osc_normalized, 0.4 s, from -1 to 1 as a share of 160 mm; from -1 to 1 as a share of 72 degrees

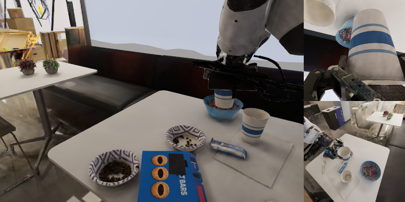R 483 -138 233, 21 -68 -70, 94 34 -4, 83. Camera 324 506 445, 53 -74 -41, -81 -58 -1

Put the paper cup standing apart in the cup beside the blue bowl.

[-0.413, -0.274, -0.057, 0.002, -0.005, -0.029, -0.88]
